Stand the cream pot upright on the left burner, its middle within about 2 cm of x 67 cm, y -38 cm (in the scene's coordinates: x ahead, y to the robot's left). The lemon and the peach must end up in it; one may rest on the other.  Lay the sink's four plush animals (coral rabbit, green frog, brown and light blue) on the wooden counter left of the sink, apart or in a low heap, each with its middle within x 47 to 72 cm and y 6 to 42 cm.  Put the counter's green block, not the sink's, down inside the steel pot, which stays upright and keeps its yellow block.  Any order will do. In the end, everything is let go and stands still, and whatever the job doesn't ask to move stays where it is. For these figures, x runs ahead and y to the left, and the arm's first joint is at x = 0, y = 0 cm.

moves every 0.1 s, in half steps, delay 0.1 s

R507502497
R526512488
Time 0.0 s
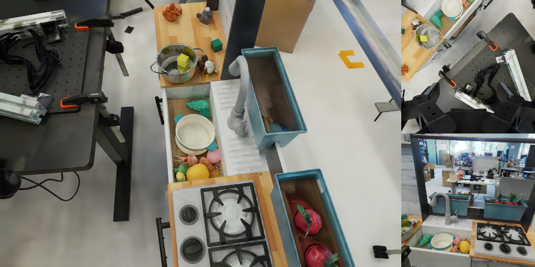C563 R433547364499600499437499423085

R554526474500498502500
R582546458
R606566445499498506500
R622590434501498506500
R634614429500498508500
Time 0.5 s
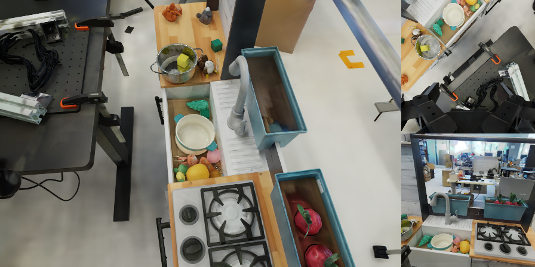C563 R452558354497600499438497422085

R637640424501496506500
R633664423498496508500
R623688424498496508500
R609706431498496508500
R591718437501496506500
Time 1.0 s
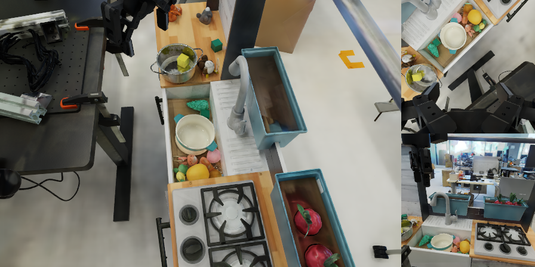C563 R482595337492600498440493420085

R572722447501496506500
R551718457500498508500
R531706466500498508500
R514684475501498506500
R504656482
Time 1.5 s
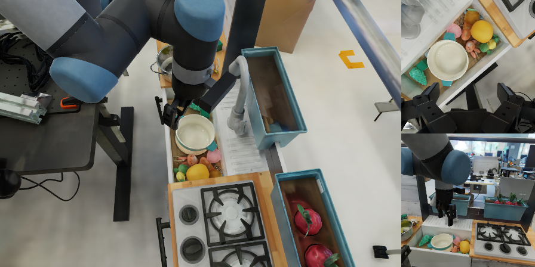C563 R493642328487599498443491419085

R498620489501498504500
R495576495
R495534497
R494510499
R496504499
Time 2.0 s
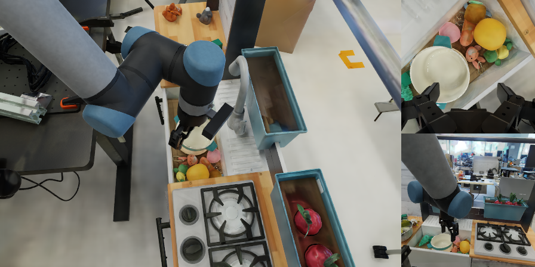C563 R494658326486599498444490418085

R496504501
R496504499
R494504501
R496504501
R498502501
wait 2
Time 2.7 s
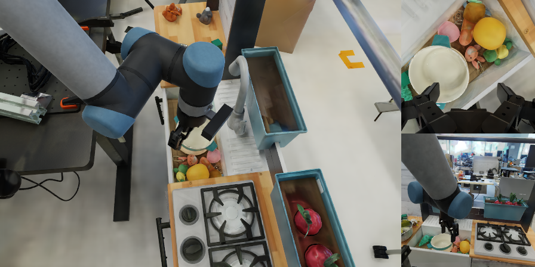C563 R493658326485599498444490418085

hold
R498512500500500500460
R496524501498500500460
R496526501498500500460
R496526501500500500461
R498528501500500500475
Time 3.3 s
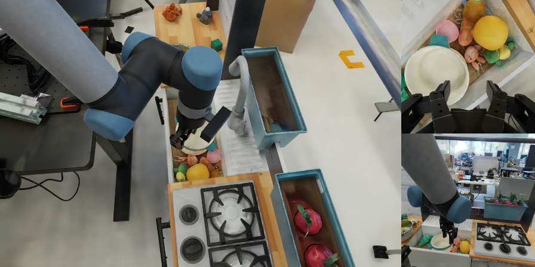C563 R493662326485599497444489418042

R498526501500500500488
R498526500
R498526501
R498524500
R498524500
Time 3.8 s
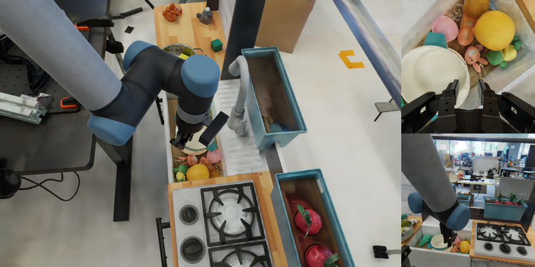C563 R492668327485599497444489418030

R498526500
R498526500
R499522498
R499520498
R500516498
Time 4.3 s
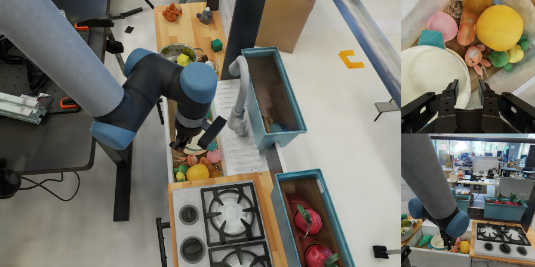C563 R491673327485599497444489418030

R500512498
R500510498
R500508498500500500470
R500506498500500500470
R500502498500500500472
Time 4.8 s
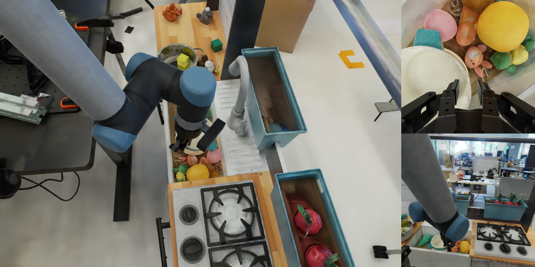C563 R491676327485599497444489418014

R500502498500500500486
R500500500500500500494
R500500500500500500494
R498500500500500500494
hold
R498492501
R499482504
R499474506
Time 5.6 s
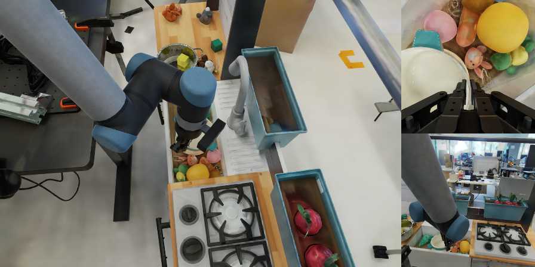C563 R491675327485599497444489418006

R501470506
R501468506
R503466507
R503476505
R505484503
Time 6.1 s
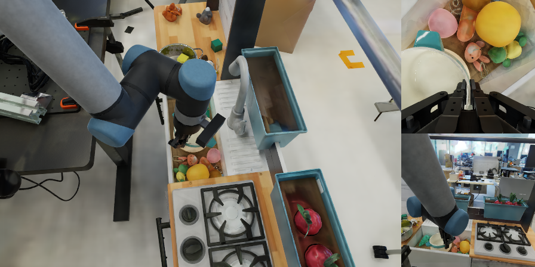C563 R490670328485599498444489418005

R506492501
R506492501
R506492501
R506492501
R504494501
R502496500
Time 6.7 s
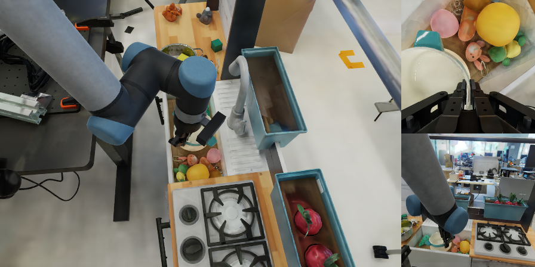C563 R490669328485599497444489418005

hold
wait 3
R500460475499514496495
R489378425500546490495
R472304384500572484495
R464318393500568484495
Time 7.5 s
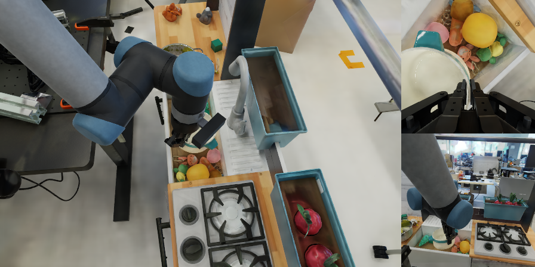C563 R489651318490600500426493433005

R475402443500538492495
R490476483500512498495
hold
hold
hold
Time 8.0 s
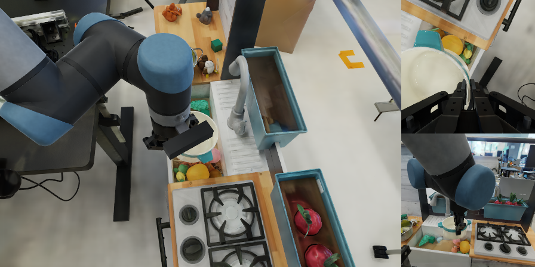C563 R486638311494600501416496446005

hold
R515504479500508498495
R552506426499528494495
R593510360501552488495
R610514314499568485495
R595514315501568486495
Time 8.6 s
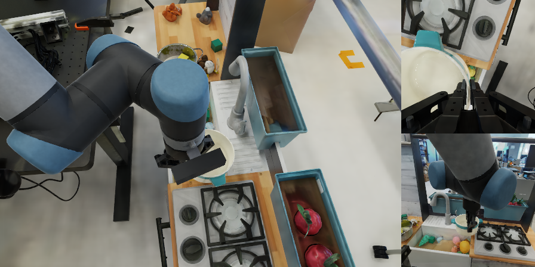C563 R499639290501600501405501470005

R563512365500550490495
R526508434501524494495
R506508485
R498506500
hold
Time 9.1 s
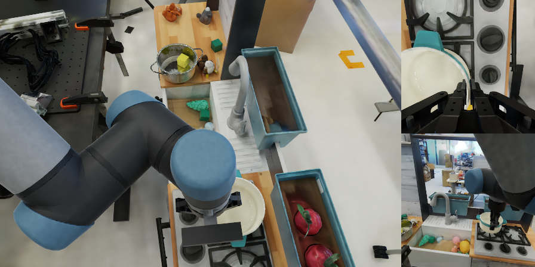C563 R507640273506600501401506491005

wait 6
R500508500
R502522500500500498495
R502526499
R500518500
R498506500
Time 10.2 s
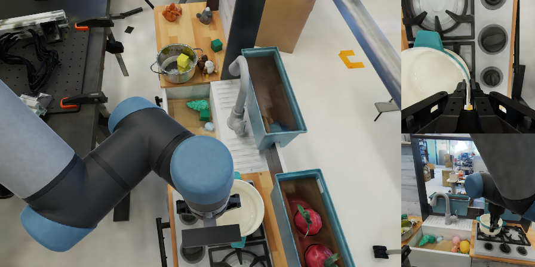C563 R508644273507600501401507491005

hold
hold
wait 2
R500502502502500499523
R500504502502500499523
R500504502500500500523
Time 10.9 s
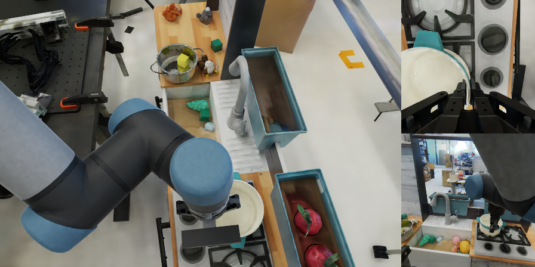C563 R508645273508600502401508491016

R500504500500500500511
R498490500
R498478501
R498468501
R498464500
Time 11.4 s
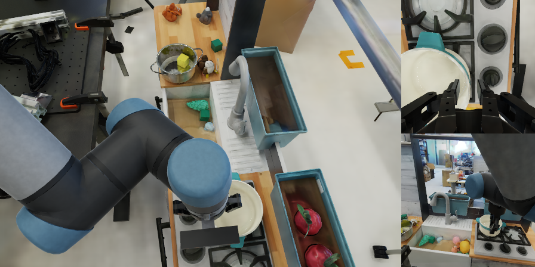C563 R507642273508600502401508491028

R498462500498500500540
R498460500498500500540
R498460500500500500540
R500460500500500500535
R500470500500500500524
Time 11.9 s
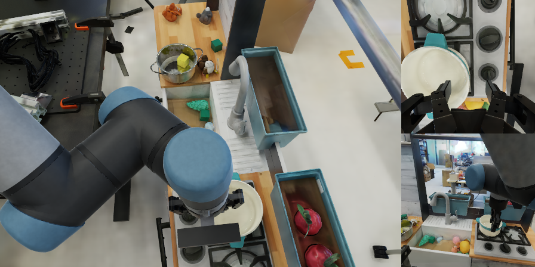C563 R506636273507600503401507491064

R502480499498500500512
R502490500
R502490499
R504490499
R504490499
R502492500
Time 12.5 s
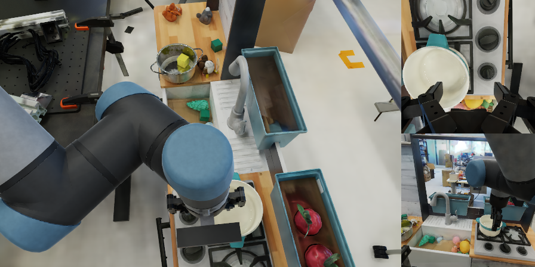C563 R506634273507600502401507491076

R502496500
hold
hold
hold
hold
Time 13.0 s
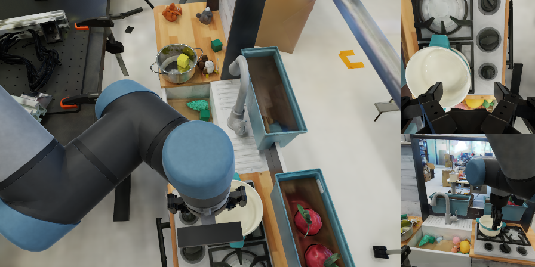C563 R507633273507600502401508491076

R491510531498502501500
R472530594494506507500
R448546648489508510500
R449540636490508508500
R470518573493504504500
R491502519
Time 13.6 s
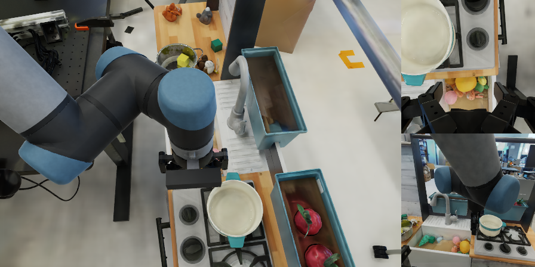C563 R498641296502600496400502496076

hold
hold
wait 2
R507530512498502501500
R519602540494506507500
R525666568489510510500
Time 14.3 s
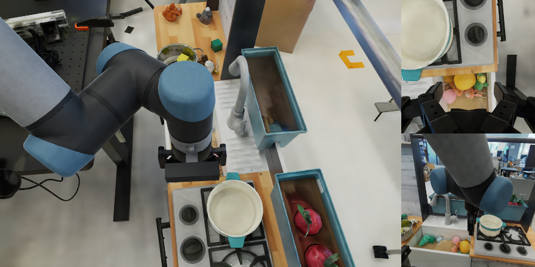C563 R500646298501600494400501497076

R517660568489508510500
R505590540493504504500
R499530512
R498508501
R498508501
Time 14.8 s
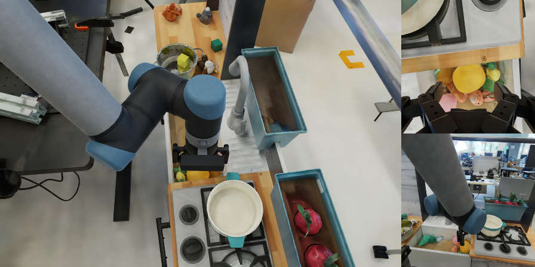C563 R502665306497599489400497500076

R498508501
R498506501
R498504500
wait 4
R500512500500498502500
R500524500
